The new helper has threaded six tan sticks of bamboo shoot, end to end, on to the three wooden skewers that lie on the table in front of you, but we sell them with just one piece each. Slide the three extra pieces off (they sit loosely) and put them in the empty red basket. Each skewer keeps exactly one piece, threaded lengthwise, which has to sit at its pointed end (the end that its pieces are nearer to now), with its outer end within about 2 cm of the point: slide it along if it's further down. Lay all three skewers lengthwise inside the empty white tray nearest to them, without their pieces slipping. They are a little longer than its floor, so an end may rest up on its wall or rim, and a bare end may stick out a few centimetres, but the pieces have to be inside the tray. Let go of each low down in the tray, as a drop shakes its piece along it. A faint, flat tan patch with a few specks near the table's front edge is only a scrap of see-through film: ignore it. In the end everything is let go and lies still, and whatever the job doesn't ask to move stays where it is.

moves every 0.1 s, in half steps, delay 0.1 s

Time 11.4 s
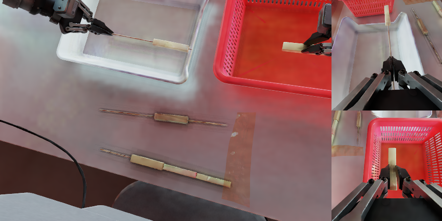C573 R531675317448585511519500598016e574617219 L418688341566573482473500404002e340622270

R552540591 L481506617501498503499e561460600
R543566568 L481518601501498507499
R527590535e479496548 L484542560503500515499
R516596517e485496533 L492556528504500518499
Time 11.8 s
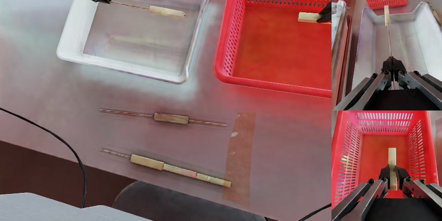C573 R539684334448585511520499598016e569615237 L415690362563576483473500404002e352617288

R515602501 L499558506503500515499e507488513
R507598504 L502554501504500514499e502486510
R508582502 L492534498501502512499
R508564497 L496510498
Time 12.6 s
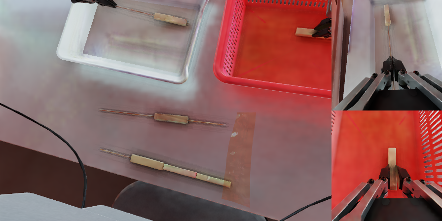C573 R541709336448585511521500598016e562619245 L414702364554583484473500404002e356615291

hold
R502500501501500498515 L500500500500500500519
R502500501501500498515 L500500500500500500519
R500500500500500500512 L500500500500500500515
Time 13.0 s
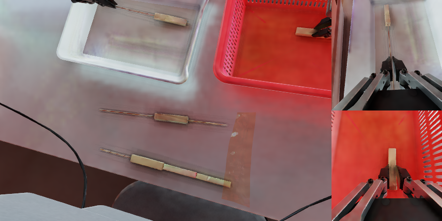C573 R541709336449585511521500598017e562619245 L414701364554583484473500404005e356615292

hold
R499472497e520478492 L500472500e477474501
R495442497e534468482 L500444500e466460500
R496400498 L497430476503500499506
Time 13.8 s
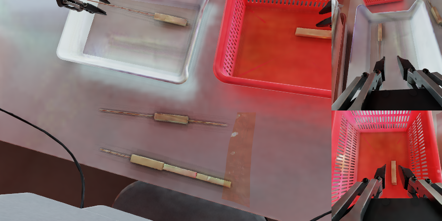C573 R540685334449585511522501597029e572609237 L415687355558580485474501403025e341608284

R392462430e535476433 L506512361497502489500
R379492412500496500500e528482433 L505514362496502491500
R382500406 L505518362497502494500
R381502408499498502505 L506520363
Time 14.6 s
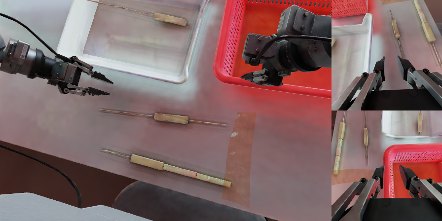C573 R497676303450586513524500597034e580606215 L416695300566573484475502403025e317591255

R383498409501498503500 L504522360495502497500
R381498408 L505520367496500495500
R380498405498498504500 L503520375
R395508407 L502514402495500497500
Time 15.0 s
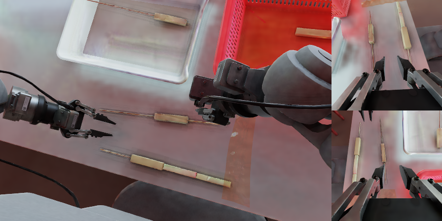C573 R473676286448584514526500597035e580604216 L417700275568572484475502403025e315582250

R398518406500498496500e489426616 L503508429
R403542406499496497505e467488605 L499506468
R411564415499496497505 L500500487
R420584424
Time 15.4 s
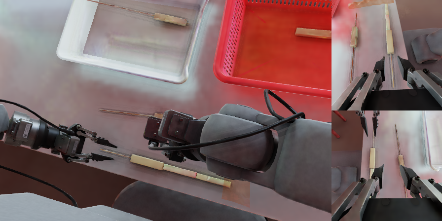C573 R453682271450585516527498596038e578595236 L418701263569570482475500403025e314580249

R426592430
R448580452e452554545
R464560465e460528542
R488532485
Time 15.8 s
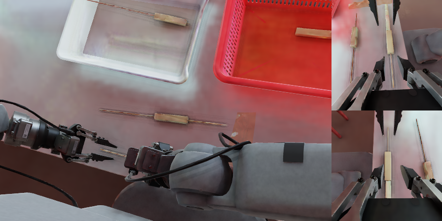C573 R439697259449585514526499597040e568609245 L418701263569570482475500403026e314580249

R497512492
hold
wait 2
R495522502 L503522499
R492544503 L508544497
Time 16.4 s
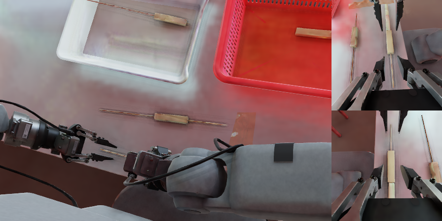C573 R438701258450585514526499597040e565610248 L418702263569570482475500403026e314581249

R495554502e476506528 L510554494
R495554502e472500535 L507554495
R501532503501498498468 L502532496500502500475
R504512502498500499468 L499512497500502500475
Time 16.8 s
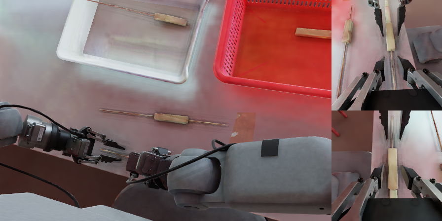C573 R436710258449585514525500597035e561612252 L420711263569570482474500403021e315589250

R501500503500500500478 L498502499500500500485
R501500503500500500490e489478530
R528500494500500500490e508460520 L480500508
R557500487503498499490 L459500513
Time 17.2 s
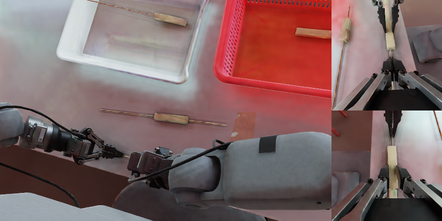C573 R437710258449585514526500597018e561609254 L420711262569570482474500403002e316589250

R585504477 L429508519
R596510472 L408514524501500507499
R595514473497500494490 L406520525502498510499
R593520474496502491490 L403526526500498513499
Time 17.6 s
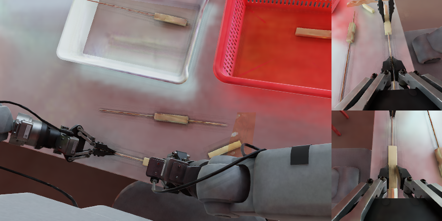C573 R448708256446583515525499597018e569601249 L413709264572567481473501404002e315586250

R555514486497502494490 L438518515500498509499
R516502495 L484504505
R505502498500500500515
R504502497500500500515
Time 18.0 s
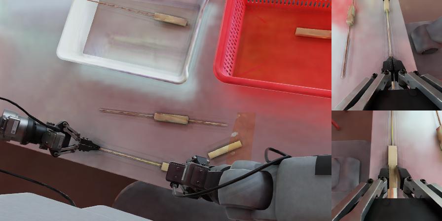C573 R458710253449585514525500597019e574596244 L403711267569570482474500403002e314582250

R503502499501500498512
hold
R524498492
R550498486
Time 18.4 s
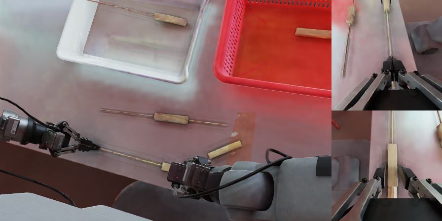C573 R458711253450585514525499597032e574596244 L403711267569570482474500403002e314582250

R580502481
R590500479
R580500481e536462415
R563500488e527474424
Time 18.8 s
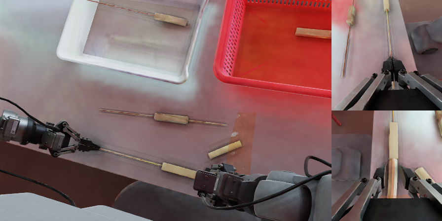C573 R474710248449585513525500597032e581587231 L403711267569570482474500403002e314582250

R533500497500502500475
R512502504500502500475
R503500504500500500484
R503500504500500500490
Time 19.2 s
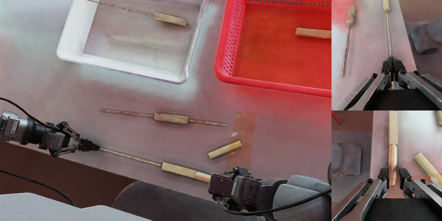C573 R479710247449585513525500597018e584584222 L403711267569570482474500403002e314582250

R526500498501500498490
R548498491501500498490
R546466490 L495472502
R531432496 L489442503
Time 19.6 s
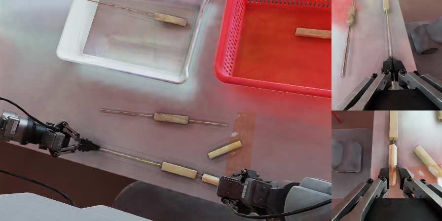C573 R485709245450585513525500597018e586581216 L402711267569570482475500403002e314581249

R510422503e507468388 L489430503
R502432505e499484398 L495432506
R498460508 L498460504
R496484507 L504484502
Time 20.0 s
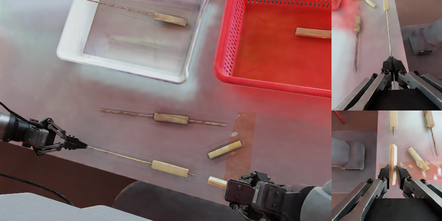C573 R489698244450586512525501597018e587575197 L399700267568571482475500403002e314570248

L507496499
L504496500
L504498500
L504498500
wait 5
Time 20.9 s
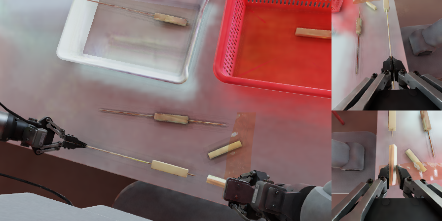C573 R488696245450585513525500597018e587575195 L400698268569570482474500403002e314568248

hold
R504480518 L498484526
R508462536 L495468552
R511436565 L488460595
R517418579 L483458618
R530422597 L485472639505500503499
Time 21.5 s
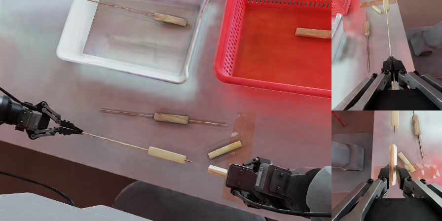C573 R490686252450586512525501597018e587574193 L399691279569570480474498404002e314570248

R543434606 L484488646504500505499
R564464610 L485494648
R575482612503500499490e503500547 L484496650505498503499
R583496609e502506553 L483496649505496503499
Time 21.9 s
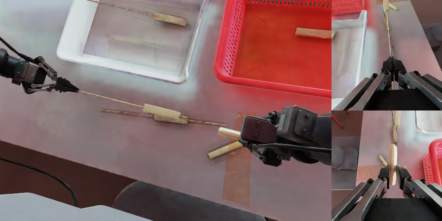C573 R499675272449585512524500597018e587571198 L397689305567571479472498404002e316585253

R582502611501500498490 L483496649505496503499e545604553
R582504606 L481496648e559598565
R584504607501500498490 L487492649503494499499
R585502608 L482494646504496502499
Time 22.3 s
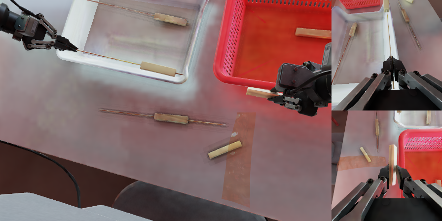C573 R514674293449585511522500598018e587572210 L394688332566573480472499404002e326603265

R585502608501500498490e489518569 L484492646
R585508606e485528571 L485512610504496509499
R582516606 L479536575503496520499
R568544585 L489552535503498520499
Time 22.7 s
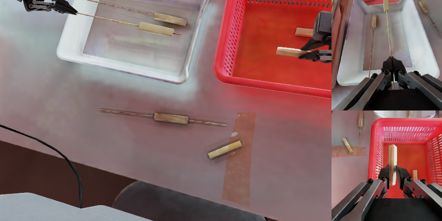C573 R529675313449585511520500598018e584574225 L392690356562576482472500404002e340607283

R556568566500502500490 L496556512506498519499e503486511
R535592532 L495534497503500511499e492480503
R523600517 L493512492
R512604504e478566529 L495500502
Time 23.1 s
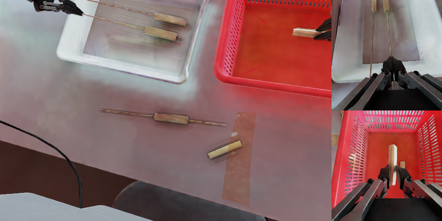C573 R538688325448585511520499598018e579581238 L391698359555582484473500404002e342606287

R507602504e475572525 L496500503
R504582505 L495500502
R504564505 L495502502e495482504
R504534505 L496502503e495482504
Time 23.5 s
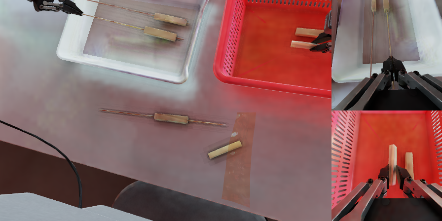C573 R539706326448585511520500598018e575592243 L392697359555582485473500404002e342605287

R502512501 L492502498
hold
hold
hold
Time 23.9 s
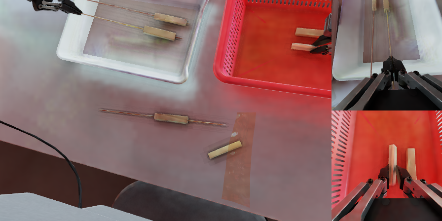C573 R540709326449585511520500598018e574594245 L391697359554583485473500404002e342604287

hold
hold
hold
hold
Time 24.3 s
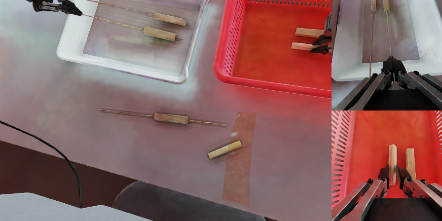C573 R540709326449585511520500598018e574594245 L391698359554583485473500404002e342603287

hold
R499500502500500500514
R499500502500500500513
R498500499500500500510
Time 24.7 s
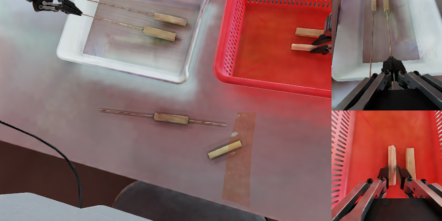C573 R540709326449585511521500598023e574594245 L391698359554582485473500404002e342603287

R500500500
R498474499
R496446500
R494406503
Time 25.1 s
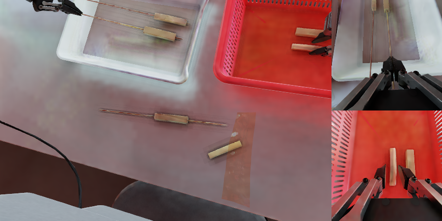C573 R539706326449585511521500598029e575592243 L391698359554582485473500404002e342603287

R489384503
R472374510
R456378511e519470469
R415416516e507494488
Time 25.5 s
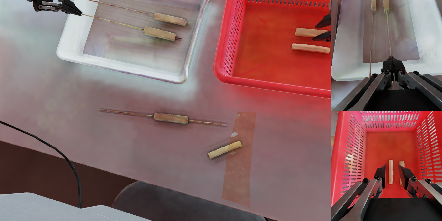C573 R536684327449585511522501598029e579583238 L391698359554582485473500404002e342603287

R386452524502502501500
R366486518
R364496519502500501500
R368500519502500501505e475532539
